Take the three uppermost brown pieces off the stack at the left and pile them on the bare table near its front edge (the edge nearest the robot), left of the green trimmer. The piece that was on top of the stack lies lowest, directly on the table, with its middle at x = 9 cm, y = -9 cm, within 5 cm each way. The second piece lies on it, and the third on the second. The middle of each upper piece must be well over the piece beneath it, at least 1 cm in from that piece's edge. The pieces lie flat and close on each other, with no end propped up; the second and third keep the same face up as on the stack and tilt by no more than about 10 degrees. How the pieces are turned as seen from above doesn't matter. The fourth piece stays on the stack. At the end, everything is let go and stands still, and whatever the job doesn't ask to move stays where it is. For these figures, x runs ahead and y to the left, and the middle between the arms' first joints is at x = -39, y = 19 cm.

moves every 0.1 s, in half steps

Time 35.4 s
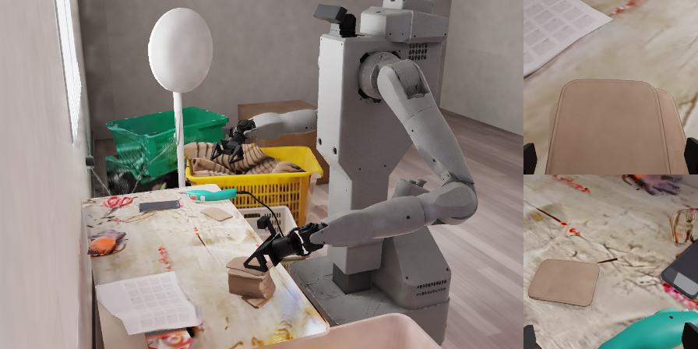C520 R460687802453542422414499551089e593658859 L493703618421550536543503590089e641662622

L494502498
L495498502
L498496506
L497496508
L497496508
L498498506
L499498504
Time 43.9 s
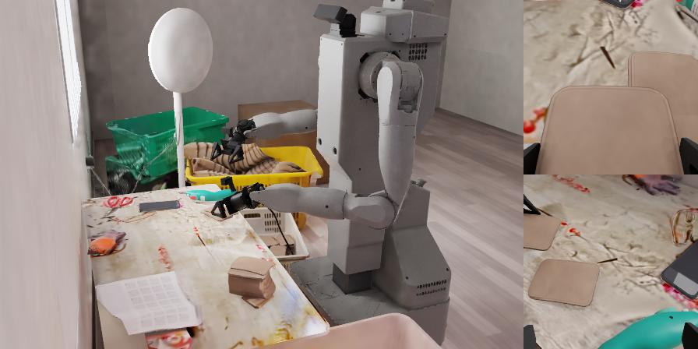C520 R460687802453542422414499551089e593658859 L461715738432551553563502578082e601686673

L477516570500504500490
L476518568
L476518568
L477516560501502503490
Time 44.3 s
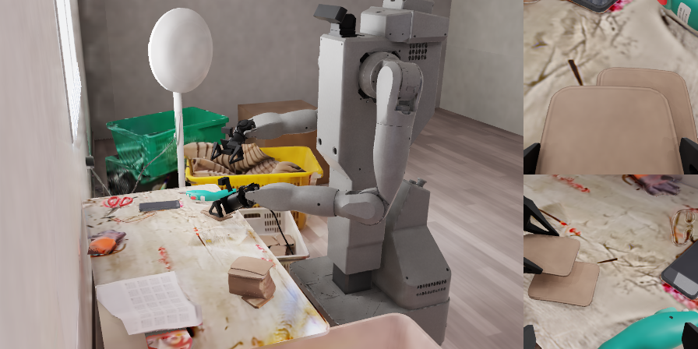C520 R460687802453542422414499551089e593658859 L458720751433551555564502577082e595686681

L485510543
L485510531
L486512527499502504490
L488514523
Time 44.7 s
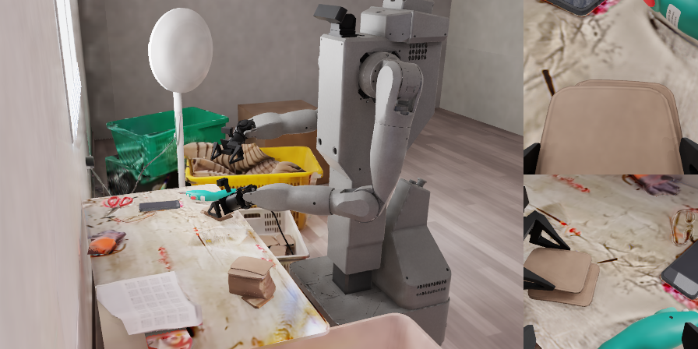C520 R460687802453542422414499551089e593658859 L457724757434551556565502576082e592686685

L490510522
L488504521
L490500516
L491502507
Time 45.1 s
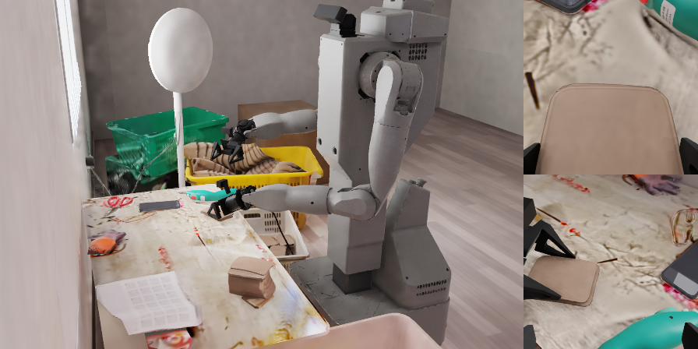C520 R460687802453542422414499551089e593658859 L456726761434550556566502575082e591686687

L493506502e486498491
L494512500e487498489
L494510500
L494508494
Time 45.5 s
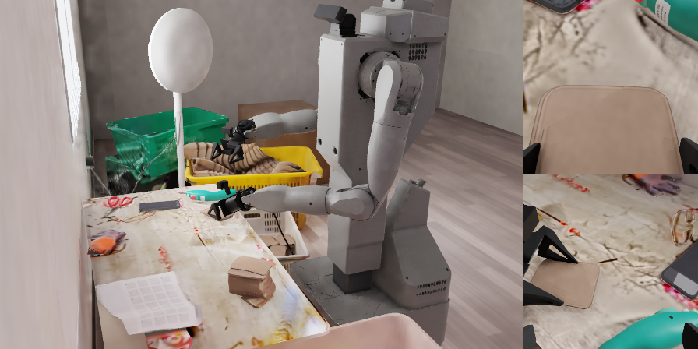C520 R460687802453542422414499551089e593658859 L456727763434550557566503575082e590686687

L494502494
L494502494
L494502494
L498502495
